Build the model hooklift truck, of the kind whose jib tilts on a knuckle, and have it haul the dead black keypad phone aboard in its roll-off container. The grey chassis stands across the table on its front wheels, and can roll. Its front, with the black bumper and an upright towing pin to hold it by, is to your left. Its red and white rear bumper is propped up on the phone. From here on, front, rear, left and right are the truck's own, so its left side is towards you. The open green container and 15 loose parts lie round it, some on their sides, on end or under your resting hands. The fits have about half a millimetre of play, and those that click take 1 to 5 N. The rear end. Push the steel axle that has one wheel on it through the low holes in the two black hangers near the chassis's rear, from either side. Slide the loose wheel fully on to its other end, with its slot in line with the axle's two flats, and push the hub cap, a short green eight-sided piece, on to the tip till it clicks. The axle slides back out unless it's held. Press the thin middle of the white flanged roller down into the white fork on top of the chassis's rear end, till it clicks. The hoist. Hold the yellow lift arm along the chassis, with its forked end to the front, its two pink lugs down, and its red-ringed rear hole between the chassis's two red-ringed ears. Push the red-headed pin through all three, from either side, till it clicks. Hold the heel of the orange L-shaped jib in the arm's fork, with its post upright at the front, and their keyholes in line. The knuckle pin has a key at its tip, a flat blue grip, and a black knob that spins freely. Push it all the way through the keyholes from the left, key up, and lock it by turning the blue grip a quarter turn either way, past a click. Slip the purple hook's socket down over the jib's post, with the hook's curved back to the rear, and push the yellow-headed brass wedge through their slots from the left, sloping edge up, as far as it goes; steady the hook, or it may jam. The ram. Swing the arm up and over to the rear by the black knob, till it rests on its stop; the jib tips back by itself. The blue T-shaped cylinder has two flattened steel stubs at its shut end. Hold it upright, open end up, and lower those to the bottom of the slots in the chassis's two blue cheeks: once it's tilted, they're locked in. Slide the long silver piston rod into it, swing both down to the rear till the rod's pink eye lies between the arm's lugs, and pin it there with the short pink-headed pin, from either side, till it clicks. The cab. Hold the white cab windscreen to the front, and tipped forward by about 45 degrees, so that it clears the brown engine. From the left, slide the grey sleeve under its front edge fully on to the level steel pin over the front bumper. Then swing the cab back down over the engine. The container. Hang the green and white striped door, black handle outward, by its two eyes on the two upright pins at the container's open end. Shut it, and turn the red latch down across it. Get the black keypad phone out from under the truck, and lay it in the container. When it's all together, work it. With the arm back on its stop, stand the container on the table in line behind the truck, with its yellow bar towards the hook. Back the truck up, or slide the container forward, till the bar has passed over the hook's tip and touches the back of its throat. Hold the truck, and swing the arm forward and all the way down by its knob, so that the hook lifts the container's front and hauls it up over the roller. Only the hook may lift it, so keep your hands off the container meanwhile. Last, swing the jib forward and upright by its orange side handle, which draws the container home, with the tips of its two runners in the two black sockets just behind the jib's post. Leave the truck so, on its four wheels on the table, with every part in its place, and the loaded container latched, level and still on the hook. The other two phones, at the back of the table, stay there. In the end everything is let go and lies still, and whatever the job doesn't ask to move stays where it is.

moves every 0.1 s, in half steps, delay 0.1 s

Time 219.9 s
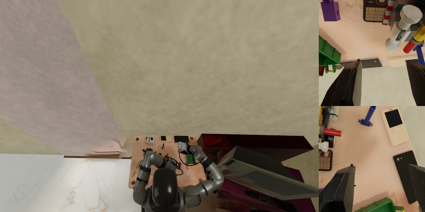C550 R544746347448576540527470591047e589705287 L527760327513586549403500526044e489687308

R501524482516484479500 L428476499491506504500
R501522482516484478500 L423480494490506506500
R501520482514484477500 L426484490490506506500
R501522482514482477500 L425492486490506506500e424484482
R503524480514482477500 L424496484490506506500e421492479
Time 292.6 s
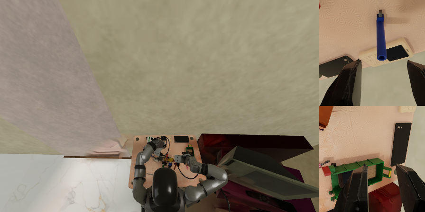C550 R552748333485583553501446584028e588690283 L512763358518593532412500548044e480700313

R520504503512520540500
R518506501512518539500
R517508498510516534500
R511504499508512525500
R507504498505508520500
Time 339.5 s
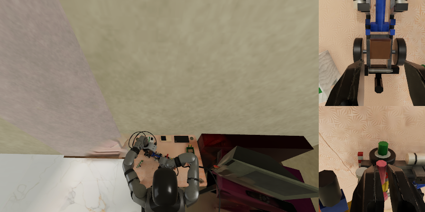C550 R515767316508599508408505540009e553703311 L485766345525596489459501409039e456713308

hold
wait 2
L504514501
L506524500
L506530500
L503528497499502504500
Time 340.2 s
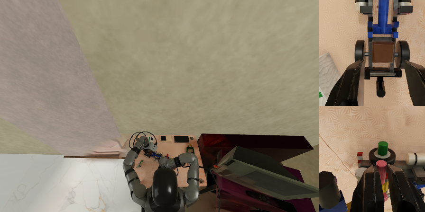C550 R515767317508599509408504540009e553703311 L486768345526596490459501409039e457714308

L501520498
L499518498
L499520498
L501522496
L501522496
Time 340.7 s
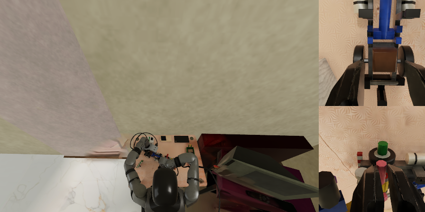C550 R514767317508599509408504540009e553703311 L487772345525596489459501409039e458715308

L501520498
L499514498
L497508497
L495506497
L494506498
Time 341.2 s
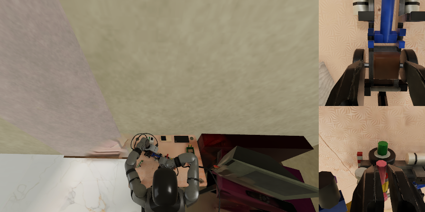C550 R514767317508599509408504540009e553703311 L487773345525596489459501409039e459716308

L494506498
L499504498
L499504498
hold
hold
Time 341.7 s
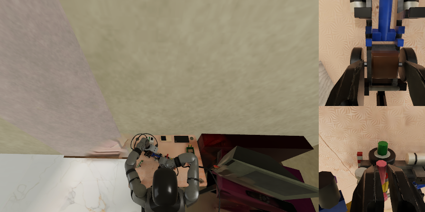C550 R514767317508599509408504540009e553703311 L487774345524596489458500409039e459717308

hold
hold
R502500507502502501492 L502500501500500500461
R505500512501504502492 L500500500500500500461
R505500512 L500500500501500498474
R504500509 L500500500501500498474
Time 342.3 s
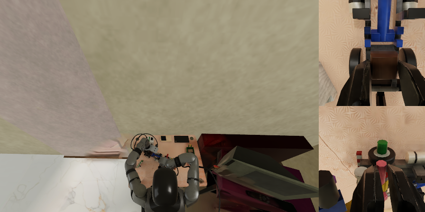C550 R515767318508599509409503542009e554703311 L487774345524596489458500409026e459717308

L502500501500500500474
hold
hold
hold
hold
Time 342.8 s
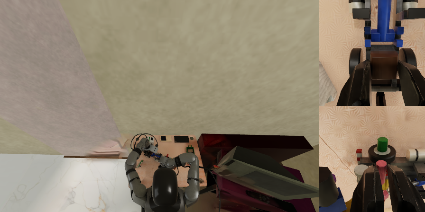C550 R515767318508599509409503541009e554703311 L487774345524596489458500409026e459717308

R501498502
R501498504
R502498507
R504498509
R505500512
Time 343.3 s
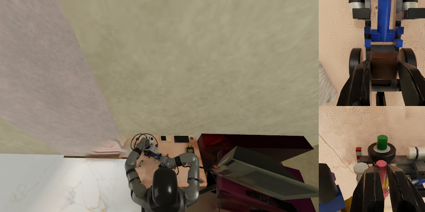C550 R516767319508599509409503542009e555703311 L487774345524596489458500409026e459717308

R505500512
R504500509
R501498504
hold
hold
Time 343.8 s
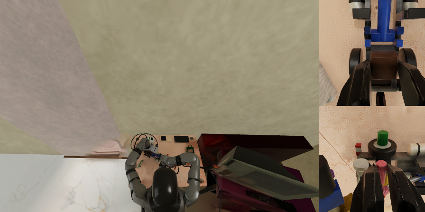C550 R516767321507599509409503541009e556703311 L487774345524596489458500409026e459717308

hold
R504498507 L501500498
R507498514 L499502498499502502490
R507498519 L499502496498504501490
R509496521502502499492 L495504495
R509496521 L498504491
R510496523 L498506491498506501490
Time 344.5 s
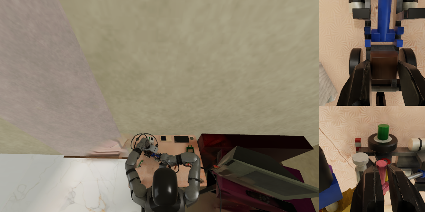C550 R518767324507599509409503541009e557702311 L487774345524596489458500409026e459717308

R512494526506504500492 L495508486495508503490
R513492530509508498492 L495510482495510503490
R513492528509510498492 L495510482495510503490
R512492526509510498492 L496510482495508503490
R510492523509508498492 L495510482493508504490
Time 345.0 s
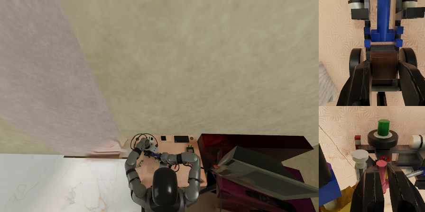C550 R518767324507599508408503540009e557702311 L487774345524596489457501410026e459717308

R509494519506508500492 L495508486495504503490
R507496512504506499492 L496506491
R506496510504506499492 L496504493497502503490
R503498505502504499492 L497502497498498501490
R500498500500502500492 L498500499499496502490
R499500498 L498500501
hold
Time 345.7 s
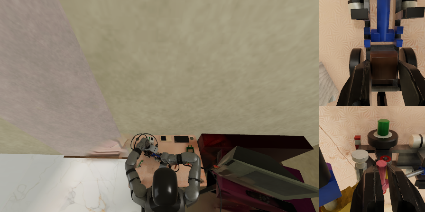C550 R518767324507599509409503541009e557702311 L487774345524596489457501409026e459717308

hold
hold
hold
R500498500500500500514
R500498500500500500514
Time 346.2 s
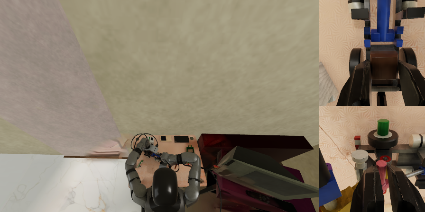C550 R518767324507599509409503542011e557702311 L487774345524596489458500409026e459717308

R500498500500500500510
hold
R499490498 L500500500500500500514
R499480498 L499500502500500500512
R497464495 L499500502500500500510
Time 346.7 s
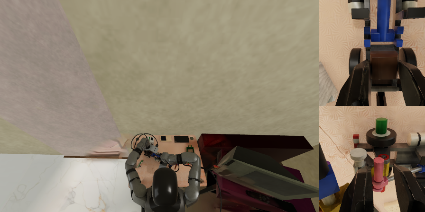C550 R517764325507599510409502541021e557701311 L487774345524597489458500409037e459716308

R498454491
R498468491 L493478504
R500486494 L490460506
R501498496 L492452508504490499539
L500454508507480498539
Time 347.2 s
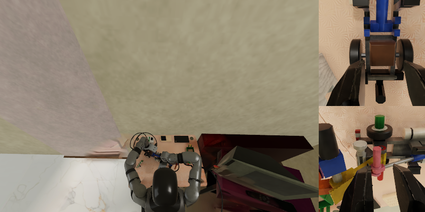C550 R517759324507599510409502541021e558698310 L484769346522597491461500408062e457714308

L506466508509468498524
L510476509511464499505
L510482511513460497500
L509484513513458497500
L509484513514458495500
